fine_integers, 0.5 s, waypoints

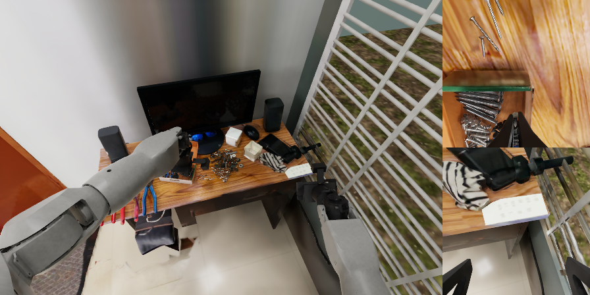R 586 -277 91, 77 -5 -63, 3 -99 12, 89. L 652 215 53, -2 1 -100, -99 11 2, 5. Base. Camera 161 61 826, 63 0 -77, 0 -100 0
58566,-27710,9127,27546,1131,12960,8891,65188,21479,5274,20906,-23286,-281,461,0,0,0

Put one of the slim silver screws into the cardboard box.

58566,-27711,9127,27546,1131,12960,8891,65798,21809,5431,20947,-23382,-95,109,-11,-3,5
